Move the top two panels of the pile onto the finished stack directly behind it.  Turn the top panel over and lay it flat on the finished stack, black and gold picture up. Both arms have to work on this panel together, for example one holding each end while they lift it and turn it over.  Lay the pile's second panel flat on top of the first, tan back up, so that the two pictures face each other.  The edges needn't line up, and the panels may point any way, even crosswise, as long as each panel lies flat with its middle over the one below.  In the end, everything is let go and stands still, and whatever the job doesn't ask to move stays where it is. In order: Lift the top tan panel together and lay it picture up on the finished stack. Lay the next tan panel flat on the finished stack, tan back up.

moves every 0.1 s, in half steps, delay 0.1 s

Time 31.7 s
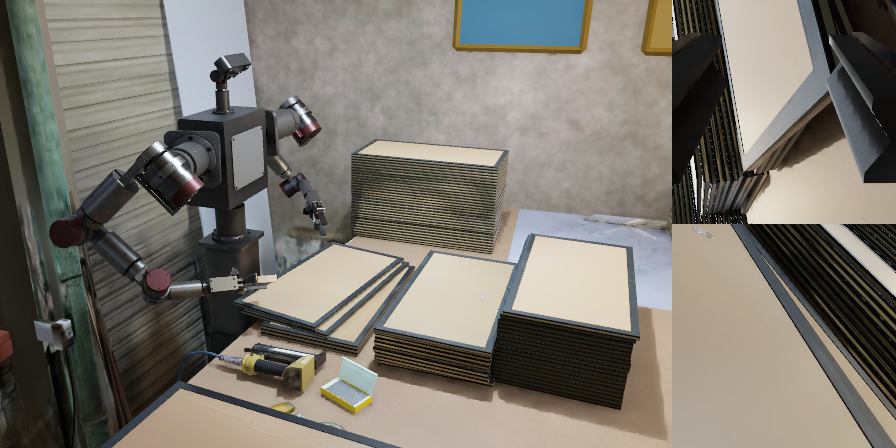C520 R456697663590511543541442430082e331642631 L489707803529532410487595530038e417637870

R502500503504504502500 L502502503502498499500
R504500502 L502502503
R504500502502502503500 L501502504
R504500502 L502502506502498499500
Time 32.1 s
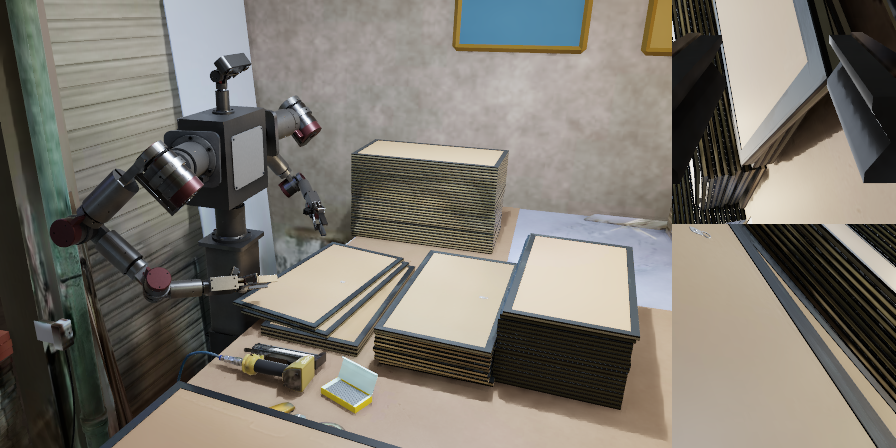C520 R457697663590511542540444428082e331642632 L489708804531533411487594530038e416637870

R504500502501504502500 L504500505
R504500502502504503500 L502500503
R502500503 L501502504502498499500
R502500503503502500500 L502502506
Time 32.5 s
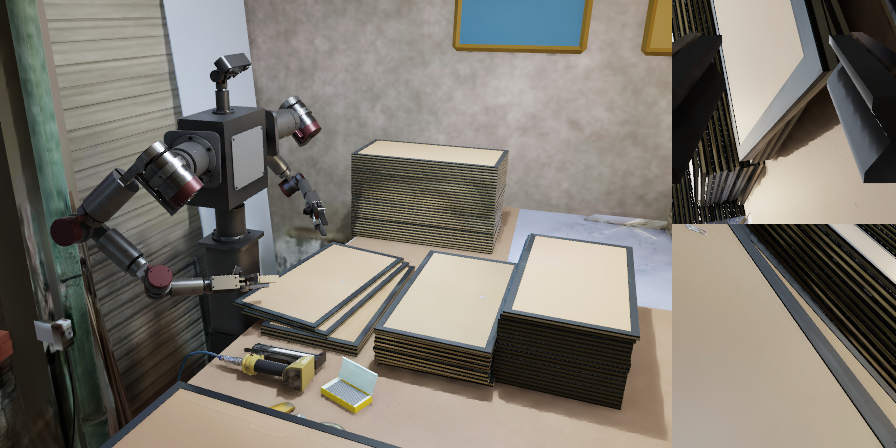C520 R457697664591512540540446426082e331641634 L490708805532534411488594531038e416636870

R504500502503504500500 L502502503
hold
hold
hold
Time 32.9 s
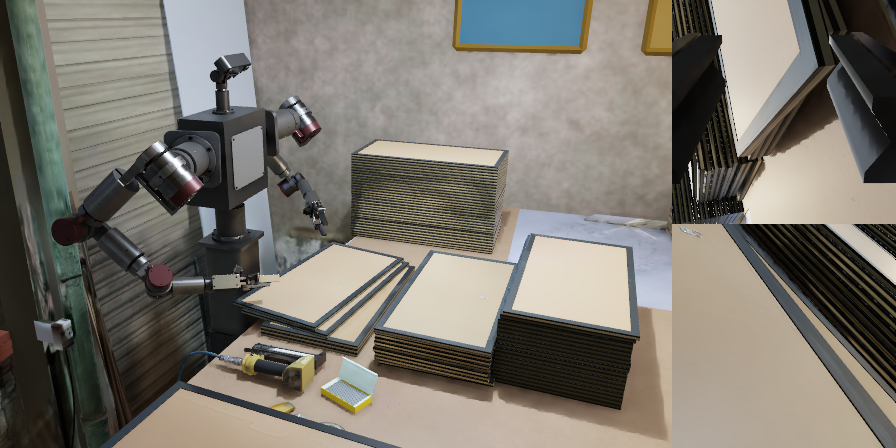C520 R458696664592512539539447425082e331641635 L490708805532534412488594531038e416636869

hold
R504498499501500502500e500502497
R522496495506504501500e506510498
R544494491513510500500e516526498
R567490488522514498500e528540496
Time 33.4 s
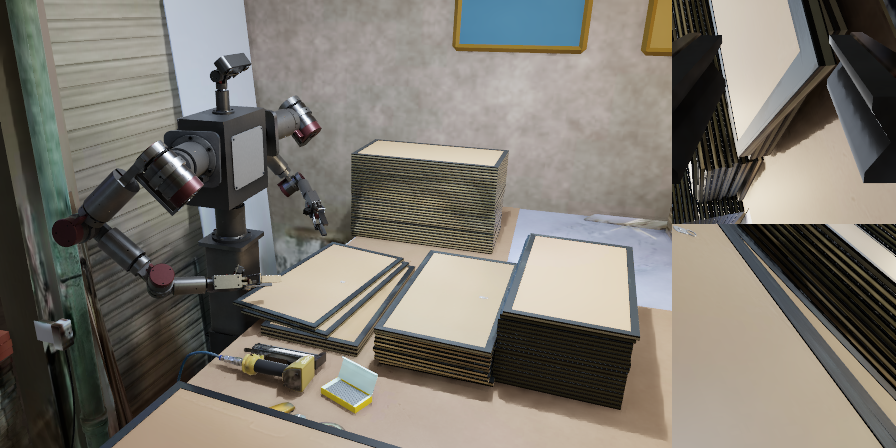C520 R461696663592512537537450422082e332643635 L490708805532534412488594531038e416636869

R585488489527518499500e538550496
R599486490534520501500e549558497
R609486496540518502500e560564496
R618488504544516504500e573570496
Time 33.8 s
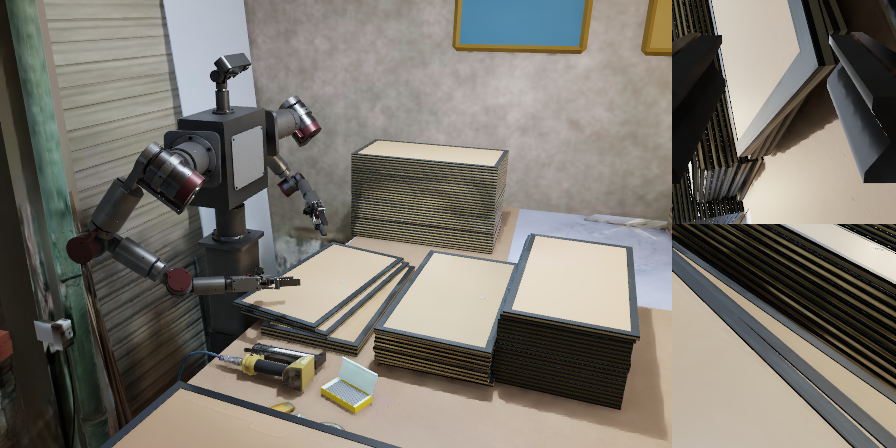C520 R478695661596506526527469409082e340653634 L490708805532534412488594531038e416636869

R623490518549514507500e585570494
R626490533551510510500e595568494
R624492550551506513500e606564493
R619494567548502516500e615556494
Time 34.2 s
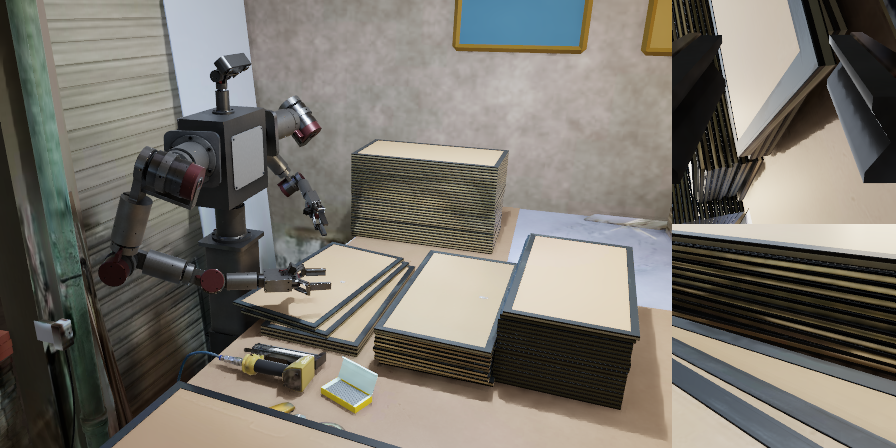C520 R503695665598506519518506402082e357666633 L490708805532534412488594531038e416636869

R612496585549496520500e622548493
R604496599544490524500e629538493
R591496609538488526500e632526493
R576498613532486528500e633514494
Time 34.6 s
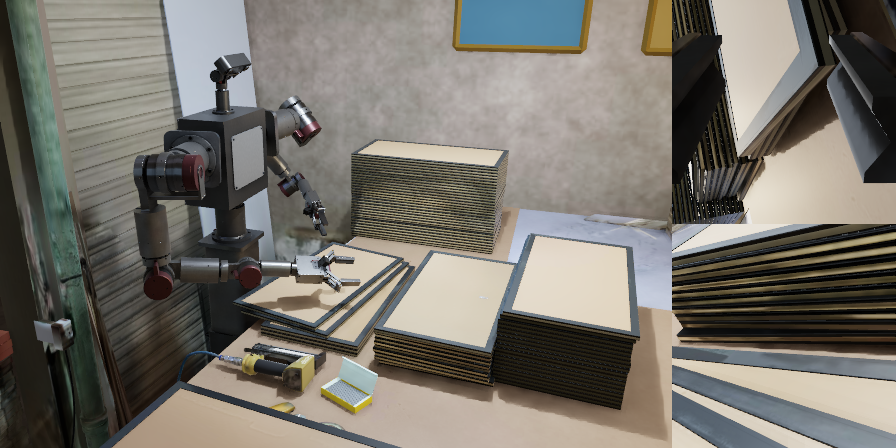C520 R524697683595516525517543411082e382675631 L490708805532534412488594531038e416636869

R563498606518484526500e632504493
R548502600519486531500e627492494
R538504587511488530500e622482496
R530504573505488526500e614474497
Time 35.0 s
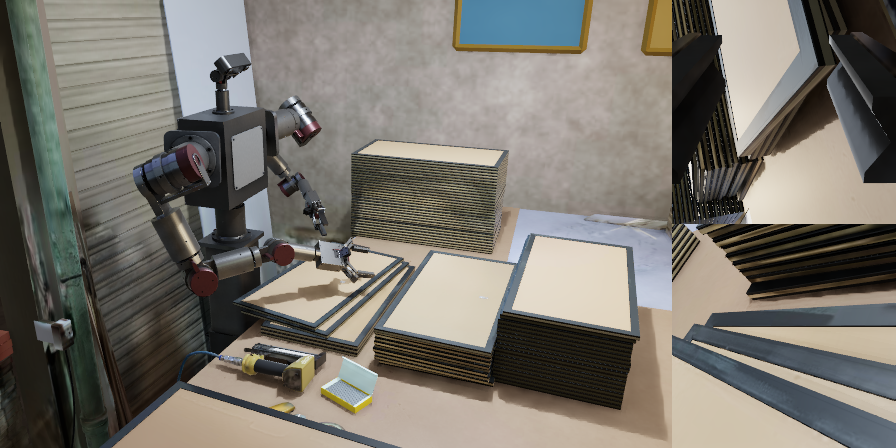C520 R534699705587532538513560421082e407676630 L490708805532534412488594531038e416636869

R522504557501490524500e603468495
R515506539496492524500e592466497
R511504524493496521500e580464498
R510502515495498517500e566466499
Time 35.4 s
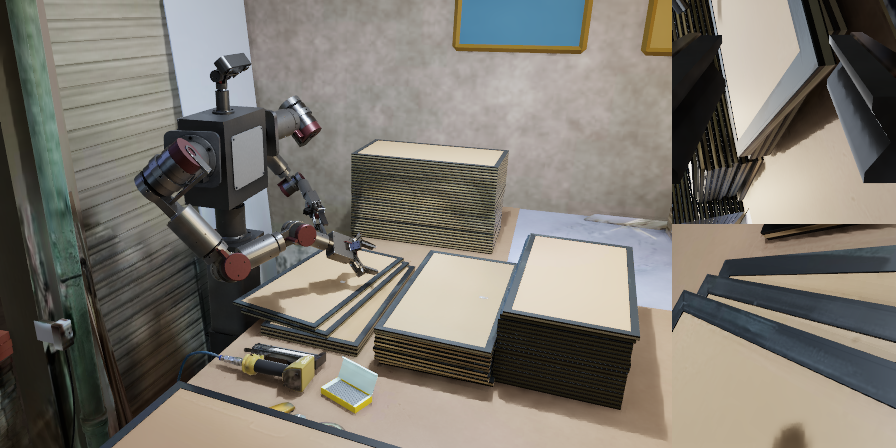C520 R537703715576548543505562422082e427670629 L490708805532534412488594531038e416636869

R508502507494498512500e550472499
R506500501495500509500e536478500
R504498502497500505500e523486500
R504496502e510494500
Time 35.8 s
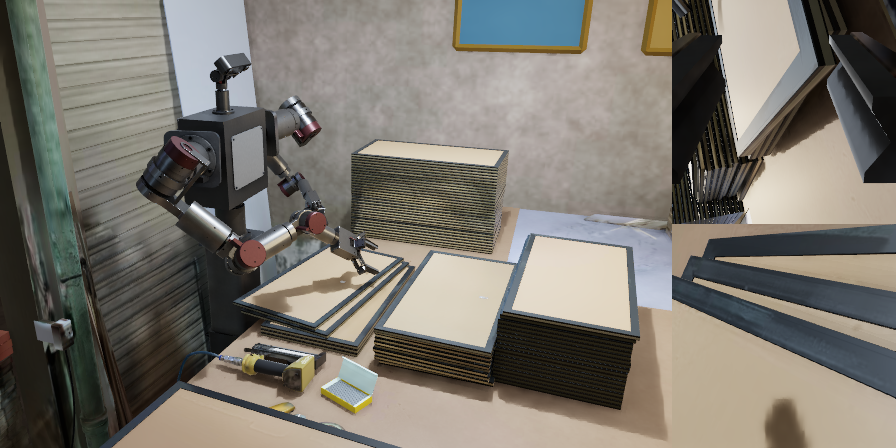C520 R538704716571556542501559419082e436665629 L490708805532534412488594531038e416636869

R502498499
hold
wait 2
R504512502
R507524502
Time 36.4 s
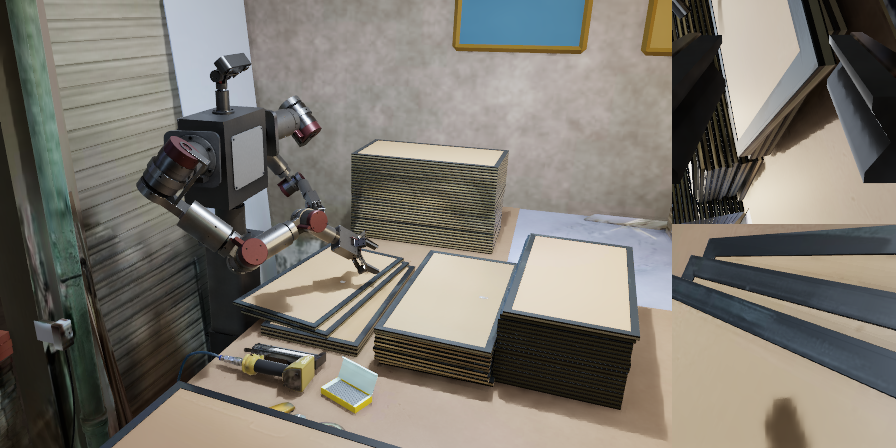C520 R539704716571557542500559419082e437664629 L490708805532534412488594531038e416636869

R508528501
R506518501
R503518500
R502522499
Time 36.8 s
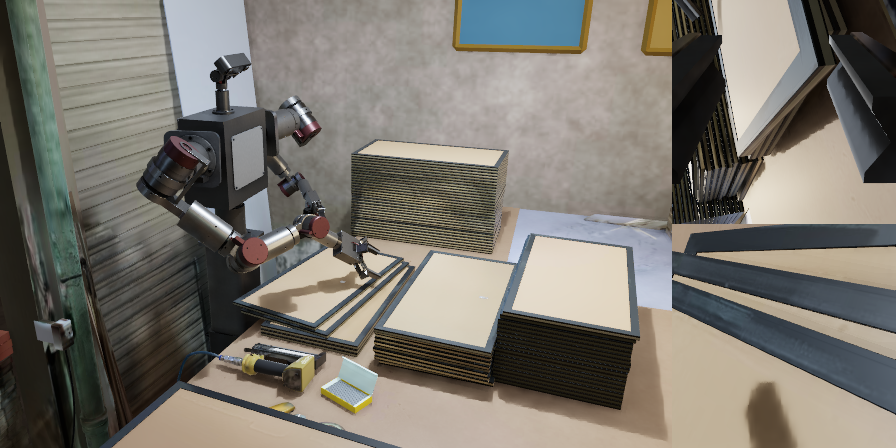C520 R540708716571557542500559419082e437664629 L490708805532534412488594531038e416636869

R500522500
R500520500
R498514501
R497510500
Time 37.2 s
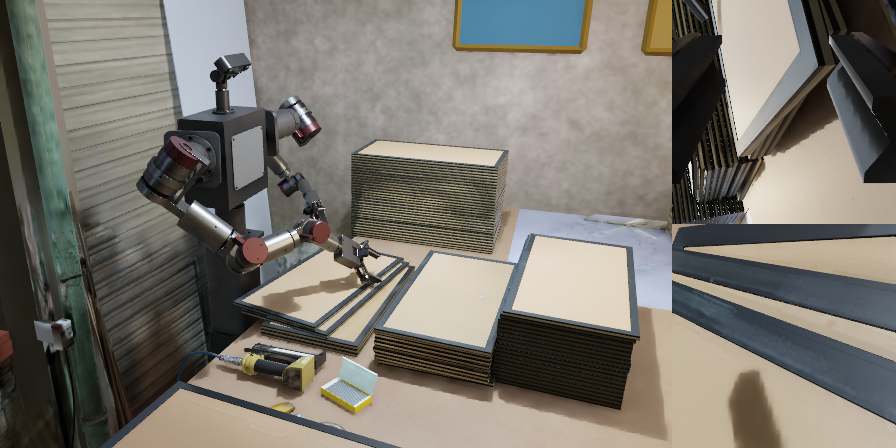C520 R541712716571557542500559419082e436665629 L490708805532534412488594531038e416636869

R489504506e502500496
R479502512e497502500
R477500513
R476500514
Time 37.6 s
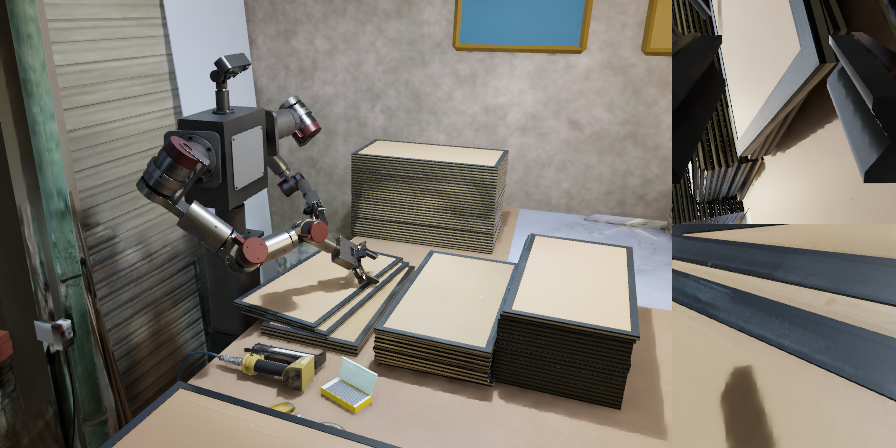C520 R538713718571557541500559419082e436665629 L490708805532534412488594531038e416636869

R474502515
R474504515
R474504515
R474502515
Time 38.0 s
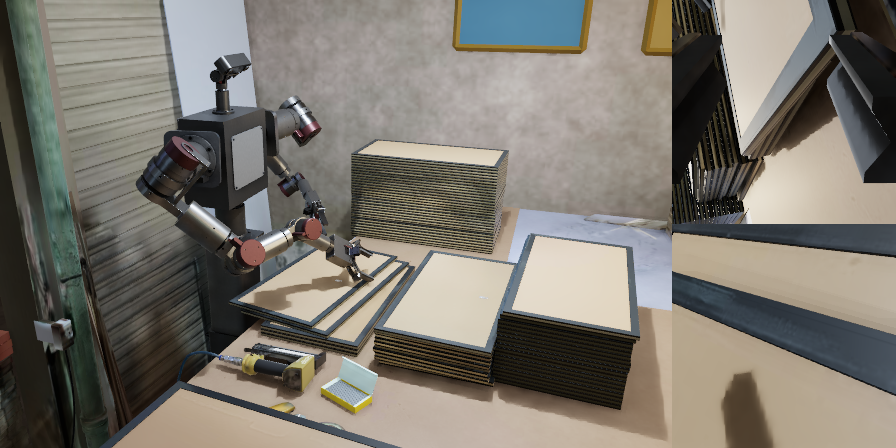C520 R534712721572556542501559419082e433667631 L490708805532534412488594531038e416636869

R476502514
R485502510
R494492502e511496494
R497478500e517492489
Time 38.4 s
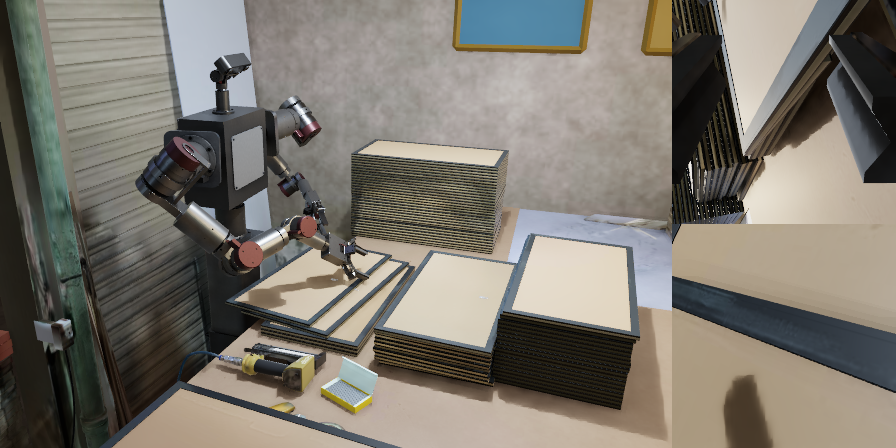C520 R530712723571556542501559419082e431667632 L490708805532534412488594531038e416636869

R500480500
R500480497516498500460
R499476496528496501460
R500482487532496502465
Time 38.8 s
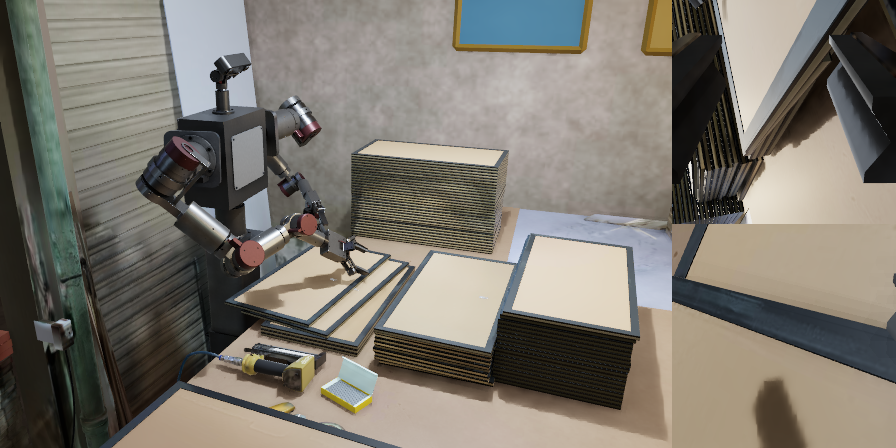C520 R529708724570554547501565424064e433667628 L490708805532534412488594531038e416636869

R499484488532496502485
R499486488534496501500
R498486491534496501500
R500490487534496504500
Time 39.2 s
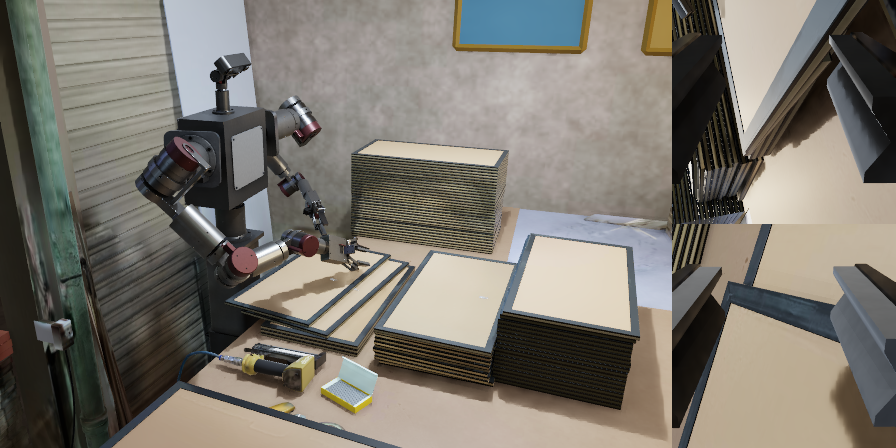C520 R528703723567540562503582443039e431668616 L490708805532534412488594531038e416636869

R501490489534496501500
R506494488518498501500
R504498492
hold
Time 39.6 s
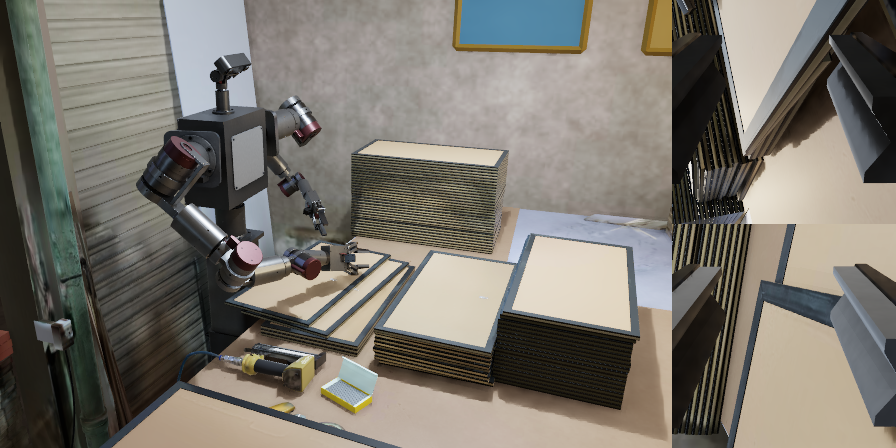C520 R528703721565530569503591458039e434666607 L490708805532534412488594531038e416636869

hold
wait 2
R498498501500500497500e498502501
R495494504499500493500e490508503
R489486506499500486500e475516507
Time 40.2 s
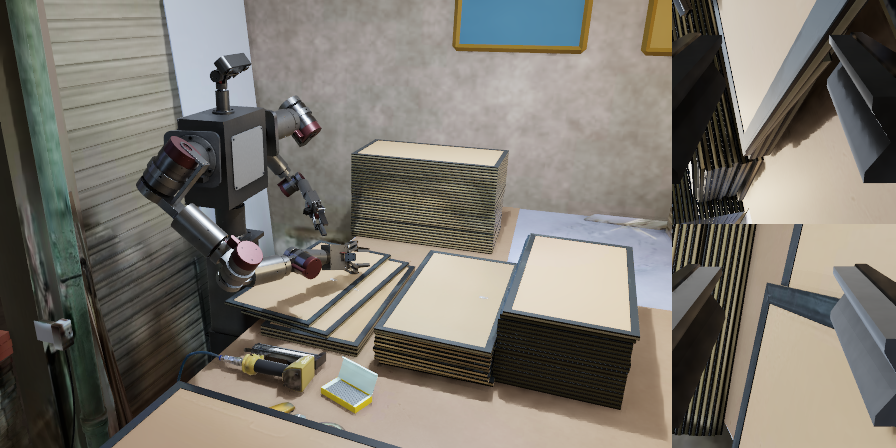C520 R528702721566529569504591458039e433666607 L490708805532534412488594531038e416636869

R482478506500500480500e461524508
R477472503499502476500e447530511
R473468495498504471500e433532515
R470462488494508464500e421534516
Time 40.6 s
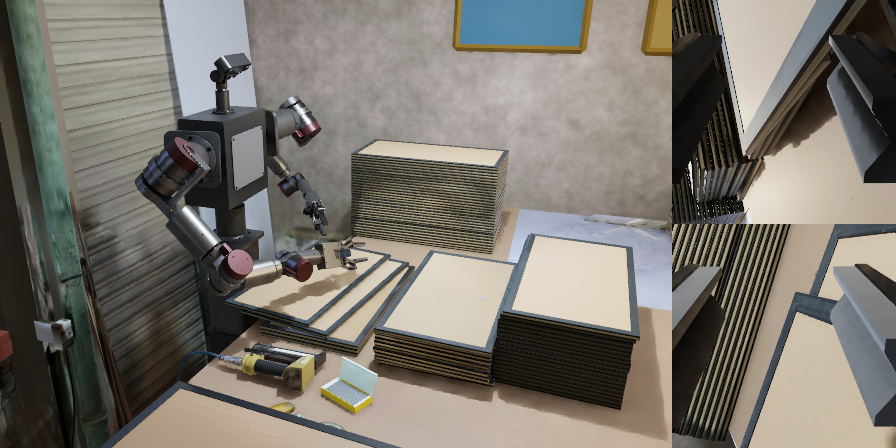C520 R525696722570519569519588456039e425670609 L490708805532534412488594531038e416636869

R469458474494512464500e409532521
R468458459490518462500e398528522
R466458440478522453500e387522525
R459466425474526454500e380514526
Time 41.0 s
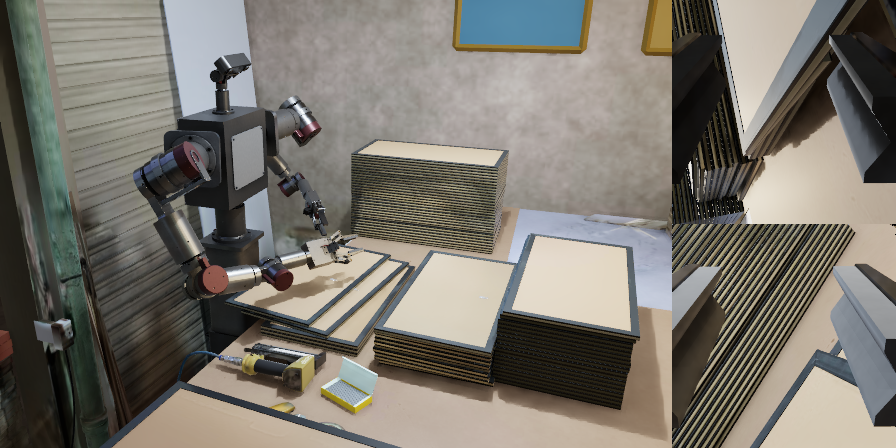C520 R520685715580501560540574446039e407676613 L490708805532534412488594531038e416636869

R454470412465530456500e376504527
R445480401457534458500e370494529
R435490391449536458500e368480530
R425500391440536463500e370468531
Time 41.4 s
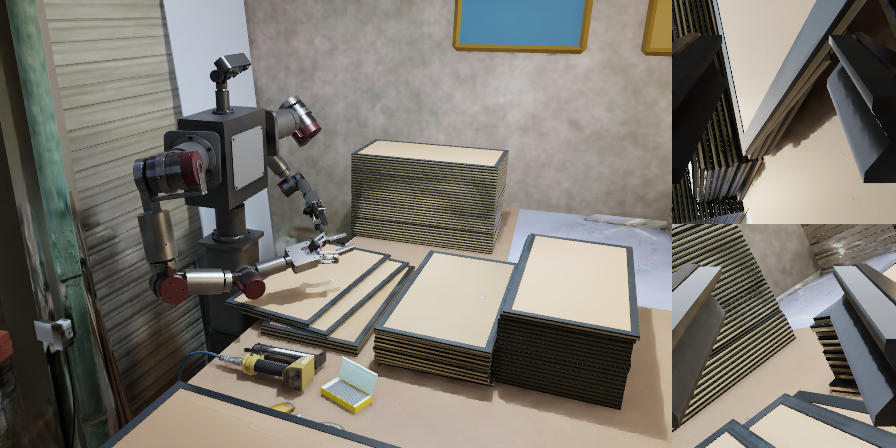C520 R511678696589486543545538419039e382676619 L490708805532534412488594531038e416636869

R413510396432534469500e371456530
R400520406426530474500e375444529
R390532419419524478500e383434529
R381542433415518483500e393426529
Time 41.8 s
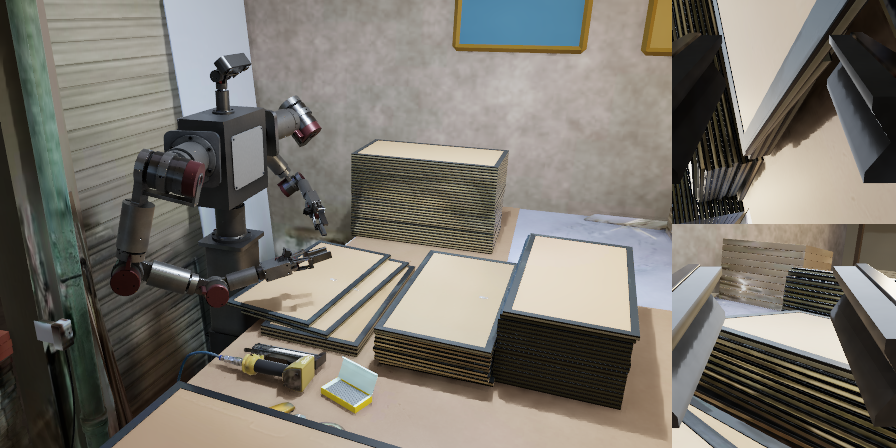C520 R493679675594482530526480406039e357667625 L490708805532534412488594531038e416636869

R372550448412510488500e401418527
R366556463414502494500e410412525
R361562475415494498500e422410523
R356564486420488502500e433410522
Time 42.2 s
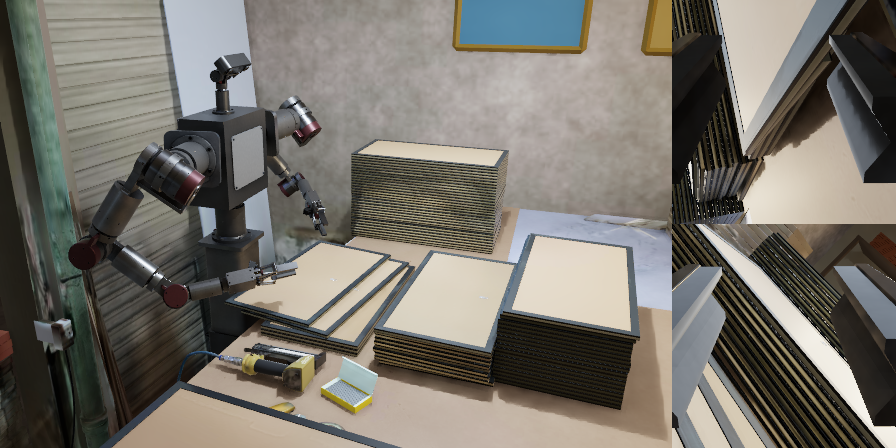C520 R468688664594492533516424437039e338651630 L490708805532534412488594531038e416636869

R354566493428482506500e444412519
R354562495435478508500e454418516
R358556497443474509500e463424514
R368548500455474510500e471432512
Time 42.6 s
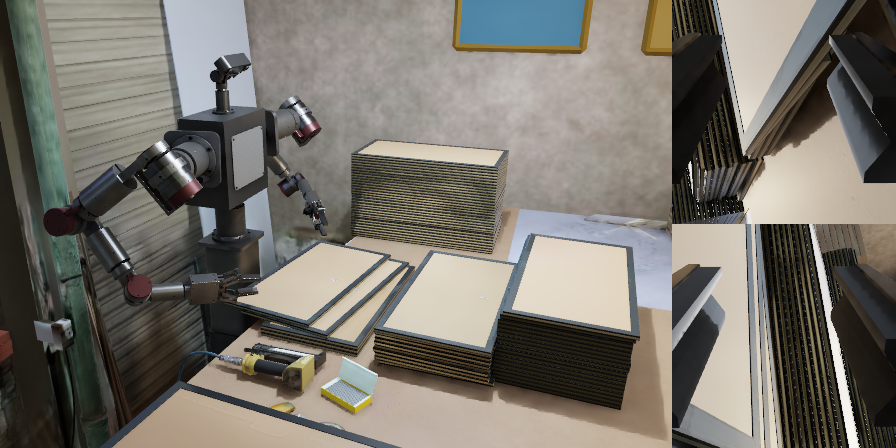C520 R439700662589514544522403486039e327635633 L490708805532534412488594531038e416636869

R382538499462476510500e477440510
R400528500470480511500e483450508
R426520500481486508500e489464506
R454512500489490506500e495480504
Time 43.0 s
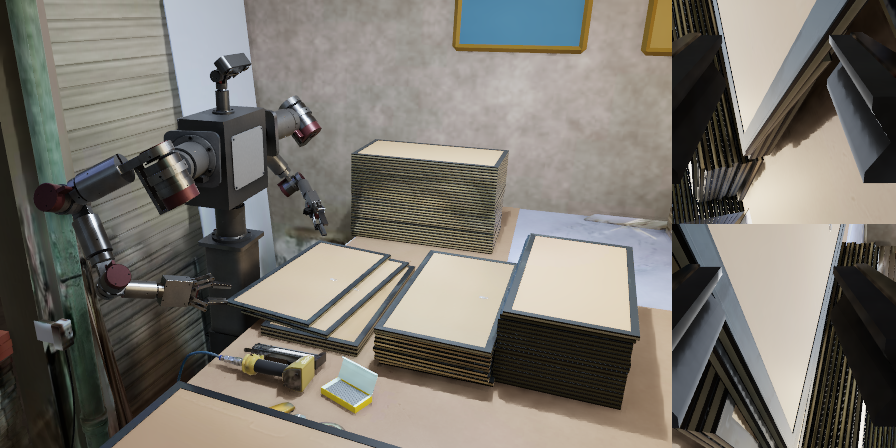C520 R418707662580531552527405515039e323624635 L490708805532534412488594531038e416636869

R481506502497496502500e498492501
R494502502
R497500502
R497500502
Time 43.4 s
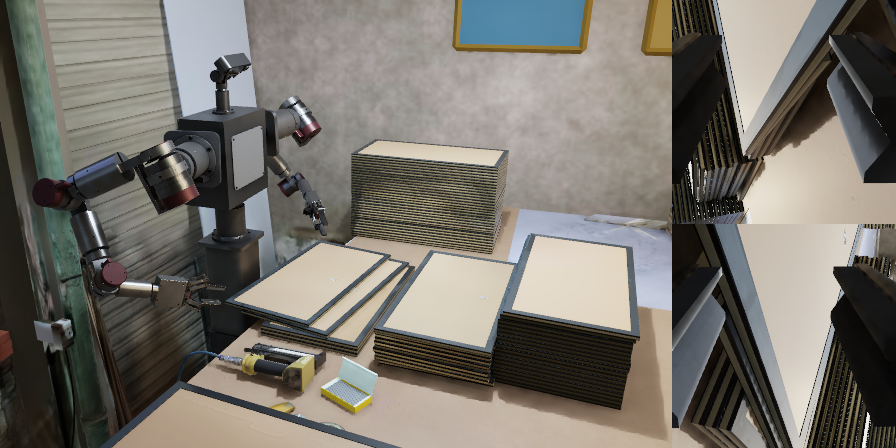C520 R414708661578534552528406519039e323622635 L490708805532534412488594531038e416637869

hold
R500512503505500496500 L496510498495500497500
R502522503508500491500 L493522498488500494500
R508518501505500491500 L496516495486500496500
R511516501505500491500 L499516493486500496500
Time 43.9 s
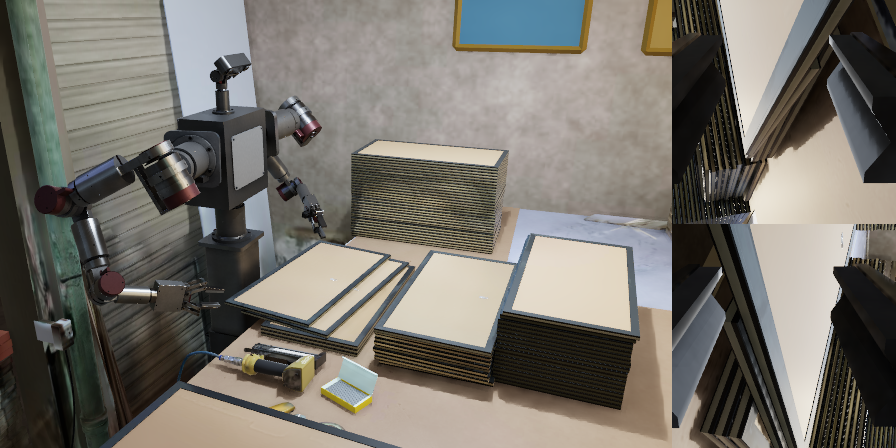C520 R413711662579530554525405516039e325627634 L488711805533529410490596527038e418640868

R511522504507500489500 L497522490486500496500
R511520504507500489500 L501518489488500497500
R514518504507500489500 L503516488486498496500
R516520508507500489500 L502518486485500494500
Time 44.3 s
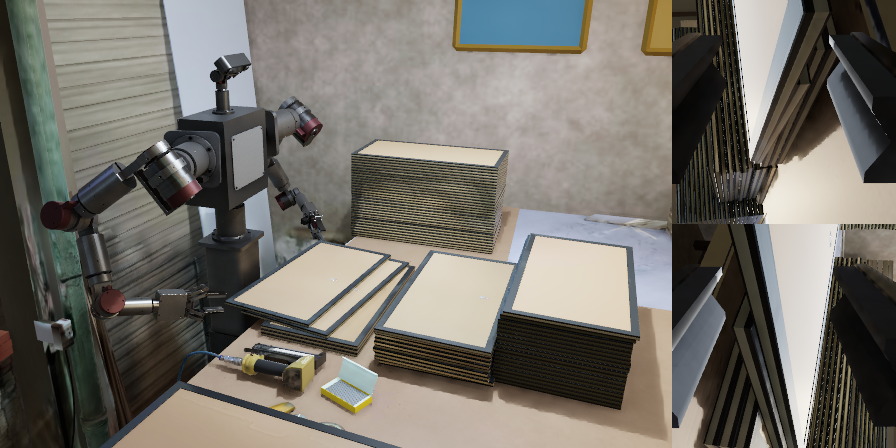C520 R415715663581522555518402512039e328636632 L487715804534520408493598518038e423648866

R518520506507500489500 L502518483486500496500
R520512510503500495500 L508512481493500498500
R521506511 L508504478
R518502514 L507502479
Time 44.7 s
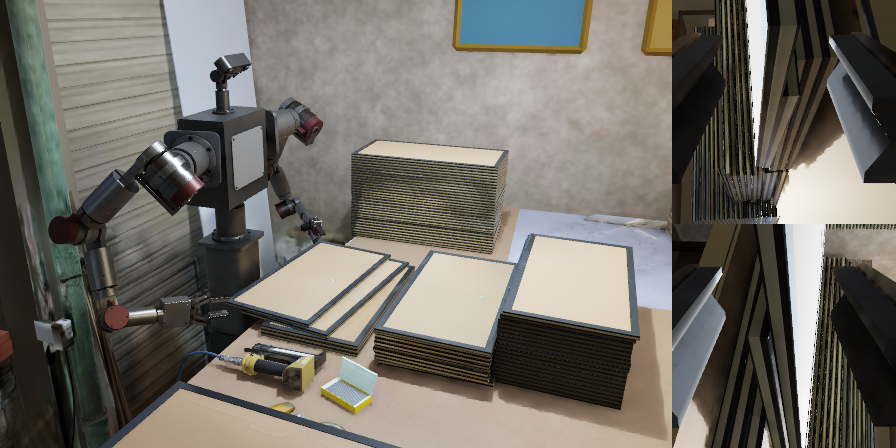C520 R418718664582516555513401509039e333644631 L488719801535513407495599512038e429654864

R514502512 L506502482
R513502510 L506502485
R512502509 L506502485
R512502509 L503502485
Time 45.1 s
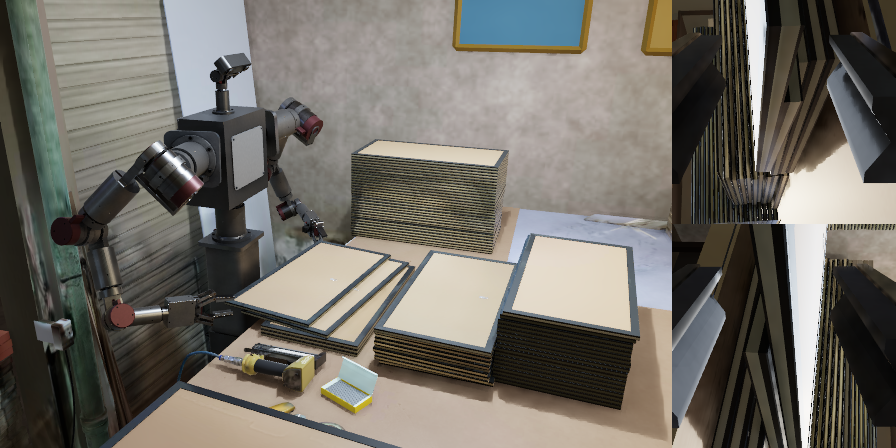C520 R421719667582516555513401509039e334645632 L490719798535513407496599512038e429655862

R512502509 L504502486
R511502507 L503500488
R508502507 L504500489
R507500505 L502502493
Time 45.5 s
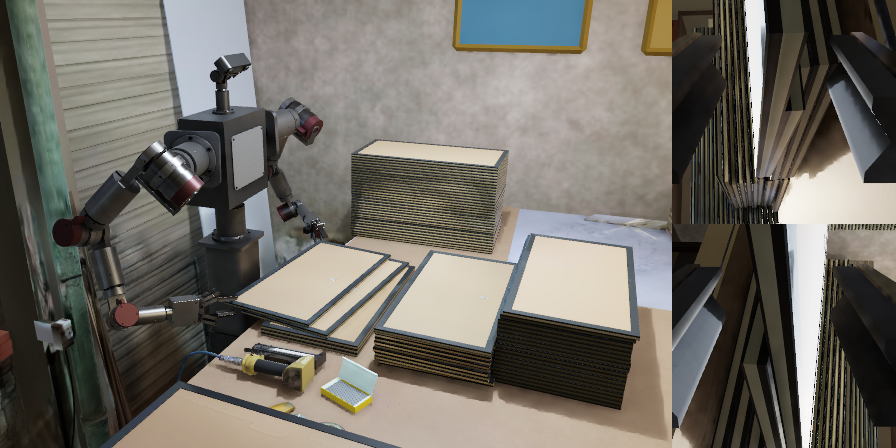C520 R423719668582516555513401509039e334645633 L491719795535513407496599512038e428656861

R507500505 L502502493
R505500503 L501500492
R505500503 L501500492
R504502505 L502500493
